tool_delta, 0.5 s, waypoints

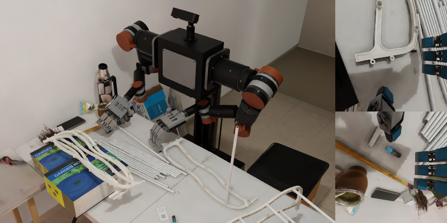R -331 1313 1776, -45 82 36, 79 18 58, 55, tips -99 -59 140, -111 -128 142, -84 -145 139, -56 -159 135. L -12 1318 1682, 9 100 5, -49 8 -87, 91, tips -102 51 143, -126 158 144, -99 175 142, -67 186 140. Camera 1380, 0 56 83, 100 0 0

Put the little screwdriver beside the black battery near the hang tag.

R510508511505508497501t499500500i500501500r500499500 L500500500500500500501t500500500i501499500m500500500r500500500
